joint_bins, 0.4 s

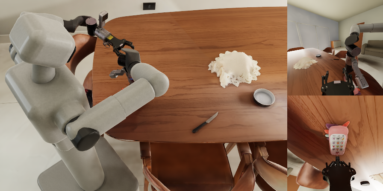R joints 92 1 -120 -80 30 54 55, 390 -3 52, 7 -19 -98, 94 34 0, 0. L joints -59 64 85 -76 -77 -23 -62, 453 174 225, 21 -97 -8, -98 -21 -1, 70. Camera -85 -644 1162, 37 46 -81, 78 -62 0

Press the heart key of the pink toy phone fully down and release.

148 144 132 101 132 134 135 182 128 128 128 128 128 128 128 255
